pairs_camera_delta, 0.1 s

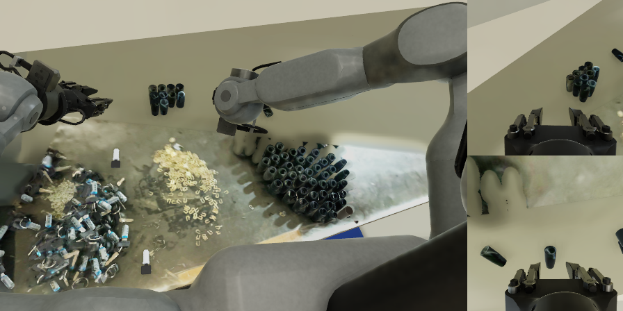R -14 -157 1003, -7 -15 99, -97 -21 -10, 44. L -309 -139 845, 20 -23 95, 85 53 -5, 44. Camera 869, 20 -45 -87

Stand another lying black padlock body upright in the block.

R: position x=+1 y=+5 z=+10 rotation rx=-1.0 ry=-0.5 rz=+0.6 grip=+1 | L: position x=+0 y=+0 z=+0 rotation rx=+0.0 ry=+0.0 rz=-0.1 grip=+1
